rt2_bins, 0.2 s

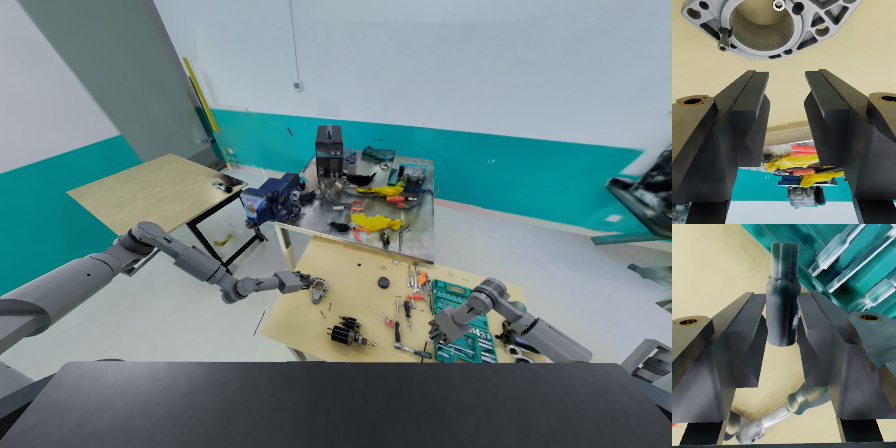R 339 -410 59, 1 1 -100, -90 -43 -2, 16. L 563 137 123, 48 -48 -74, 71 70 0, 20. Base. Camera 105 1 959, 71 1 -71, 0 -100 -1

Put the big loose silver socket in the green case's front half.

0 131 93 125 127 129 57 250 128 128 128 128 128 128 180 128 128 128
